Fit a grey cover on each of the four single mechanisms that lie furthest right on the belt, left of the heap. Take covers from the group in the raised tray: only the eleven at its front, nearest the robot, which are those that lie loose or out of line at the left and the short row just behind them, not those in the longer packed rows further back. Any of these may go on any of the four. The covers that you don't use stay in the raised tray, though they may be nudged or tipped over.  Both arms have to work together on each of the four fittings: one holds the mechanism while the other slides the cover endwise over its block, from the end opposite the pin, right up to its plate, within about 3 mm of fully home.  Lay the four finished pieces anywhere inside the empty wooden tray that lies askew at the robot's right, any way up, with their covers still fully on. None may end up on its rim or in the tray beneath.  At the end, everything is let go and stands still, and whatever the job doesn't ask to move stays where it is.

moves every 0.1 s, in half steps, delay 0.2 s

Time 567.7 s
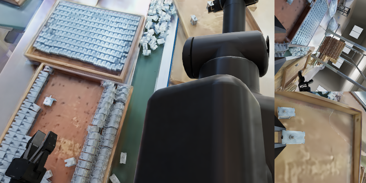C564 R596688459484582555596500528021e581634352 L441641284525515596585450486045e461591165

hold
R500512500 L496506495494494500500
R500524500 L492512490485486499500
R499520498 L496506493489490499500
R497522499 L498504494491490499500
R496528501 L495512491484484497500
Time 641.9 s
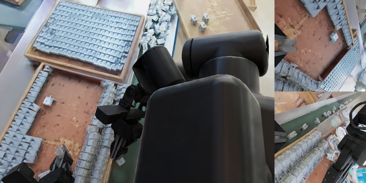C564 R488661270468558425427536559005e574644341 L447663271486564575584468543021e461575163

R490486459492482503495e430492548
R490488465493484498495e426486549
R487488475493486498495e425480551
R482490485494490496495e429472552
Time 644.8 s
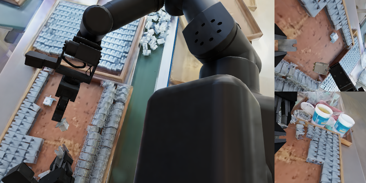C564 R443646297459562434479565574005e531603381 L447663271486564575584468543021e461575163

L517490524
L517492524
L517490526
L520490527
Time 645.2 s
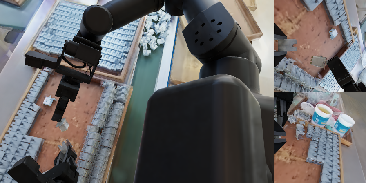C564 R443646297459562434480565574005e531603381 L450662274486565575584469543021e460574165

L519490523501500497490
L509488520
L500484519e498504505
L495484516e499502503
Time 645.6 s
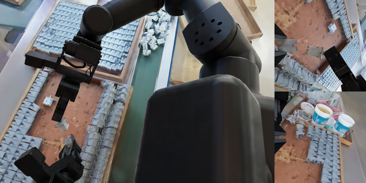C564 R443646297459562434480565574005e531603381 L454660279486565575584468543021e458574169

L494486513
L494490508
L494490508
L495496510
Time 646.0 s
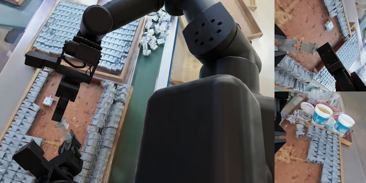C564 R443646297459562434480565574005e531603381 L453658282487565575584467543021e457574170

L497500510
L499504509505498502490
L497504510510498503490
L499506509518496504490
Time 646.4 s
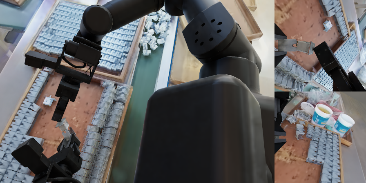C564 R443646297459563434480565574005e531603381 L452657284486564575584468543021e457575171

L498506507527492505490
L500506506528492503490
L499504504527492504490
L498500507525492504490e514560485
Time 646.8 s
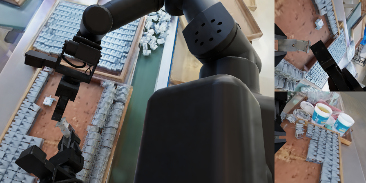C564 R443646297459563434480564574005e531603381 L452657286481551584585466540021e458583169

L500500506522492503490e513558489
L496496508513496502490
L496494506
L491494503
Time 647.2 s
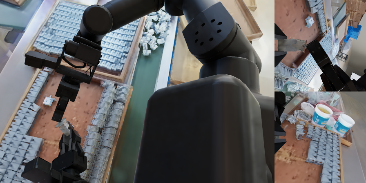C564 R443646297459562434479565573005e531603381 L452657288476536590585462538021e459593167

L488496502
L487498500
L489500499
L489500498
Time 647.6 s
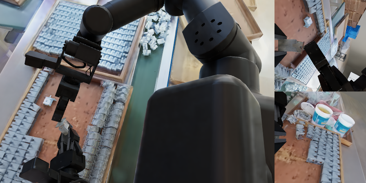C564 R443646297459563434479565574005e531603381 L450656288476535591585462537021e459593167

L487500498
L487498498499500503490
L487496500498500505490
L488494502498506513490
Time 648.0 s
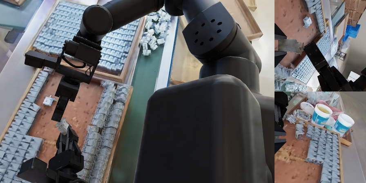C564 R443646297459562434480565574005e531603381 L450656289477535591585462536021e459593167

L491492503498510518490
L493490504498512520490
L494486508498514520490
L496492506499508511490
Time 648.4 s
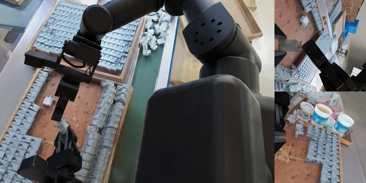C564 R443646297459562434479565574005e531603381 L449655289479534592590471531021e459591168

L497494503e502506495
L499494503e504508494
L499494503
L499494503
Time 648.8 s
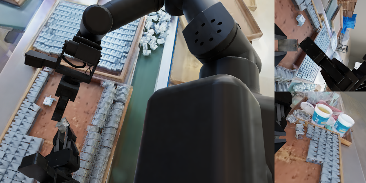C564 R443646297459563434480564574005e531603381 L448655290482534592593477527021e459590168

L499494503
L499494503
L499494503
L499494503
L499496503
L499496503
L499496503
L499496503
L499496503
L501496502
L501496502
R502502499499500498534 L502500499
R502502499499500498534 L502504495
R500502500494488508527 L503510490503512490490
R499502503489476518510 L502510489508524480490
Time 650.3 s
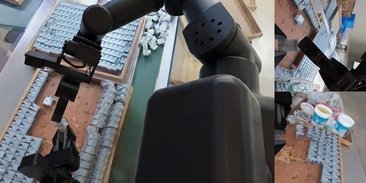C564 R443646297459562433480565573020e531603381 L448654290482533593594477527021e459591168

R496502508488474521500 L492510488509526478490
R494500506488474521500 L490510489510526480490
R496500506488474521500 L491512493510528480490
R494498506488476521500 L493514492509528478490
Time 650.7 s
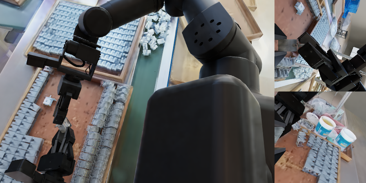C564 R444646296465551422459567562039e531603381 L449653289502526596593463508021e459591167

R491498505489476523500 L493514492509526478490e495526521
R493500504489474523500 L494516494507526478490e494532525
R495500504488474521500 L494516496509528478490
R495500504486474522500 L492512496509528478490
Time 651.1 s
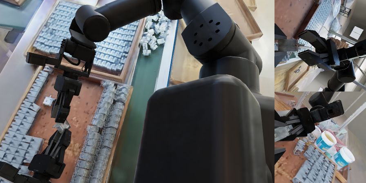C564 R444645296475539411437563545039e530606380 L448653288526515595585450484021e458595172

R493500504492486513500 L489508498502514487490
R493504504 L486500503
R493500504 L490494501
R495500504 L492492503
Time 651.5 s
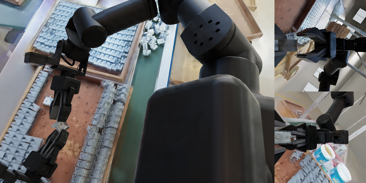C564 R444645296485530406424558530039e527608378 L446653288541506591576442469021e456598178

R495500504 L494494500
R495500504 L494496500
R495500504 L494498500
R497500503 L494498500
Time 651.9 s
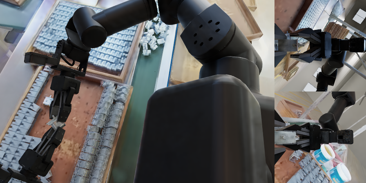C564 R444645296485530406424558531039e527608378 L445650289541506591576443470021e455597179

hold
L499504498
L497504499
L497500499
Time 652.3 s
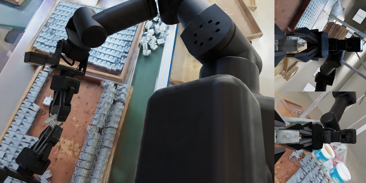C564 R443646296485530406424558531039e527608378 L443648290541506591576443469021e455596179

L497500499
L497502499
L497504499e501506497
L497502497e503506497
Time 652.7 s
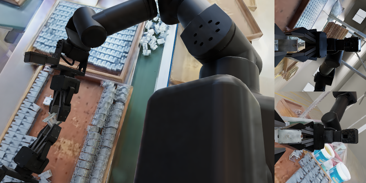C564 R443646296484530406424558531039e527608378 L443647291541506591576443469021e455595179

L497504497
L497506497
R500500500500500500495 L497506497
R500500500500500500495 L497504497
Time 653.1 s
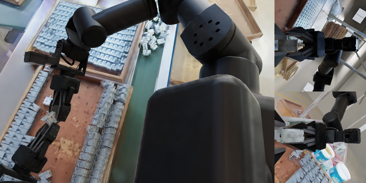C564 R443646296484530406424558531039e527608378 L442645291541506591576443469021e455595179

L497502499
L497504499
L499506498
L501508496
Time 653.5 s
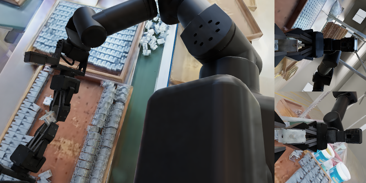C564 R443646296484530406424558531035e527608378 L441644291541506591576443469021e455595179

R500500500500500500466 L501508496
R500500500500500500466 L501508496
R500500500500500500477 L501508496
R500500500500502500480 L502508495
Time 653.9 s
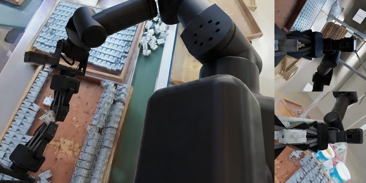C564 R443645296484530406424558531022e528608378 L441644292541506591576443470021e455595179

R500500500500502500480 L501508496
R499498503500500500480 L501506497
L501504497
L499504498
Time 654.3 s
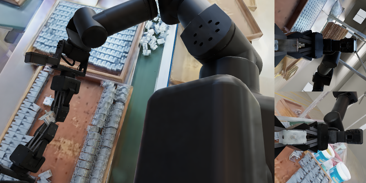C564 R443646296484530406425558531020e528608378 L441644291541506591576442470021e455595179

L499504498
L499506498
L499506498
L501506496
L501506496
L501506496
L501506496
L501506496
L501506496
L501506496
L501506496
L501506496499500498526
L501506496499500498526
L498504494500500500522
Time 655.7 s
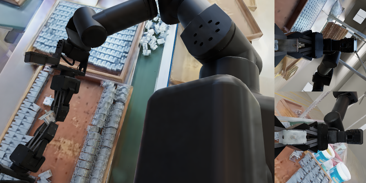C564 R443646296484530406425558531020e528608378 L441644291541506591576442470022e455595179

R504502494 L496496495501500502506
R504502494 L493494492
R503502497 L493494492
R503502497 L496496493
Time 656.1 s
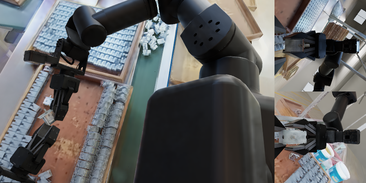C564 R443645297484530406425558532020e528608378 L441646290541507591575441470045e455595179

L496496493
L495496491
L496496495
L496496495
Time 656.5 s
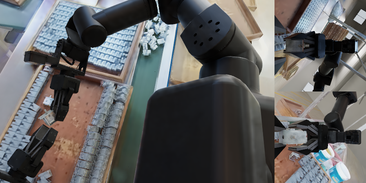C564 R443645296484530406424558531020e528608378 L440645288541507591575442470045e455594178

L496494495
L496492493
L496492495
L496492495
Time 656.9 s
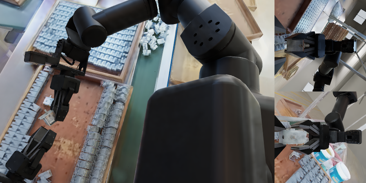C564 R443645296484530406425558531020e528608378 L439645287541507591575442470045e455594177

L496492495
L496492493
L499492496
L500494500
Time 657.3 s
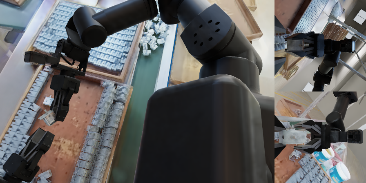C564 R443645296484530406425558531020e528608378 L438644285541507591576442470045e456593176

L501496502
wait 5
R498500501e500500500
R492498503501502502490e499502498
R484494510502502506490e499506498
R475490515503504509490e501510496
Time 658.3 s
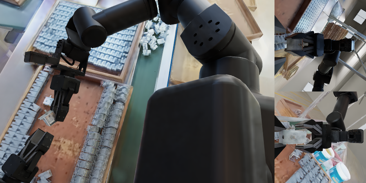C564 R443645296484530406425558531020e528608378 L438644285541507591575442470045e456593176

R469486519501506510490e500514494
R464486525502508512490e502518493
R459484533503510514490e503520490
R455480541503514516490e505524490
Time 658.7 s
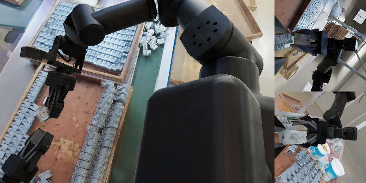C564 R438643299479531407422552535020e528611377 L438643285541507591575442470045e456593176

R450480551503516516490e507526489
R448482564503520516490e508528487
R448484577503522516490e512530485
R452486593505526513490e516532484
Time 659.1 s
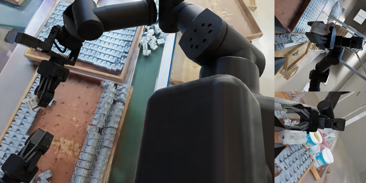C564 R429640308467530411420542544020e529616375 L438643285541507591575442470045e456593176

R457490608504530511490e520534485
R463496625504534511490e526536483
R475508642503538509490e531536481
R491518658504542505490e536536481
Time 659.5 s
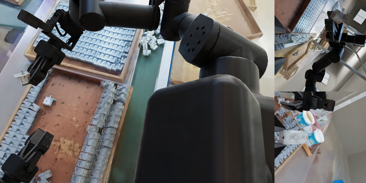C564 R419638327448529420426532560020e532622372 L438643285541507591575442470045e456593176

R509530673504544501490e540534480
R528540685503548497490e543534479
R552554694502550493490e549534477
R581566698501552491490e555532475
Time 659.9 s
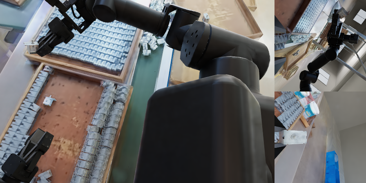C564 R418642359426530440446527580020e539629368 L438643285541507591576442470045e456593176

R610576701502554487490e559528473
R640586697502554482490e562524472
R668590687502556480490e564520472
R695592674499556477490e567518468
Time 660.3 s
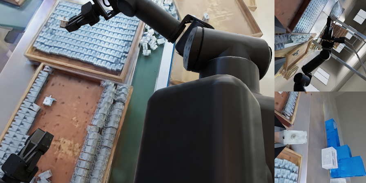C564 R436656399412538471481528594020e550635362 L438643285541506591576442470045e456593176

R722592658498556475490e567512468
R740584639500554475490e569508468
R757580614499552473490e569504466
R766568590497552472490e567500466
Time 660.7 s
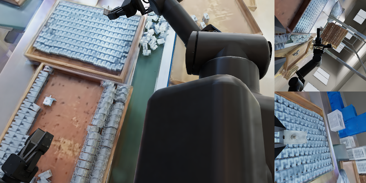C564 R476674433415552505522526594020e563638356 L438643285541506591576442470045e456593176

R771556567497550472490e564498465
R767540545497548473490e560494466
R758530525498544475490e558492467
R744518509498540475490e553488469
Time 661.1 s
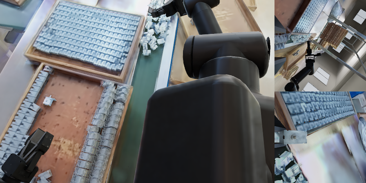C564 R529687449434568532558519579020e575639350 L438643285541506591576442470045e456593176

R726508494497538478490e547488471
R702498485498534482490e541488473
R677494479499530484490e538488476
R648490476499526485490e531488481
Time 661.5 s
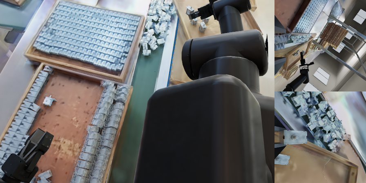C564 R576691451457578546580509560020e585637344 L438643285541506591576442470045e456593176

R619490478498520488490e525490485
R586490481497514492490e518492490
R549494489499508496490e511496494
R521498495e503498497
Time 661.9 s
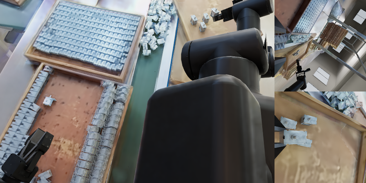C564 R603689446472582551589501546020e591635340 L438643285541506591576442470045e456593176

R508500497
hold
hold
hold
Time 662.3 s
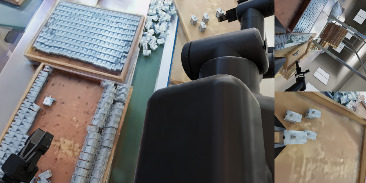C564 R607688445475582551590501544020e592634339 L438643285541506591576442470045e456593176

hold
R500510500
R500524500
R500522500
R497522499
R496526501
R496520501
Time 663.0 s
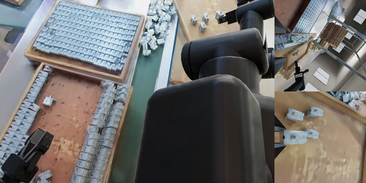C564 R608692445475582551590500544020e592635340 L438643285541506591576442470045e456593176

R494520502
R495524504
R496520501
R496520501
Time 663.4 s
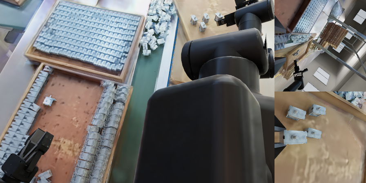C564 R608696445475582551590500544020e591635340 L438643285541506591576442470045e456593176

R495524504
R494520500
R494520502
R495524504
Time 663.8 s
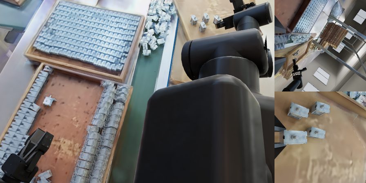C564 R608700445475582551590500544020e590635341 L438643285541506591576442470045e456593176

R496520501
R496520501
R495524504
R494524500
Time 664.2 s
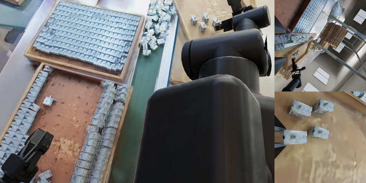C564 R608704445475582551590500544020e589636342 L438643285541506591576442470045e456593176

R494518502
R495508504
R494504502
R494502502500500500514
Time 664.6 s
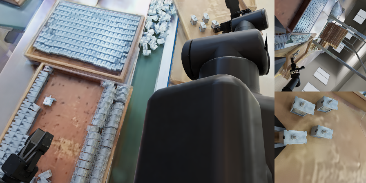C564 R608708445475582551590500544020e588635343 L438643285541506591576442470045e456593176

R496502501
R496500501
R496500501500500500492
R498500501500500500490
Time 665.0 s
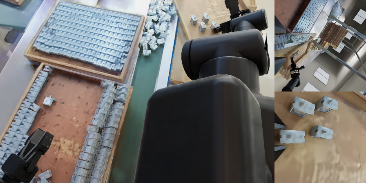C564 R608708445475582551590500544031e588635343 L438643285541506591576442470045e456593176

R498500501500500500493
R500500500500500500516
R500500500500500500517
R500490500500500500512
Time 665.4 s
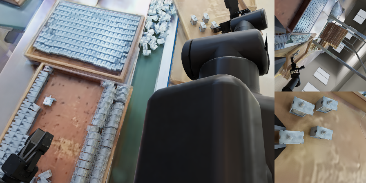C564 R608708445475582551590500544026e588636343 L438643285541506591576442470045e456593176

R500482500
R501476497
R505474496
R508472497
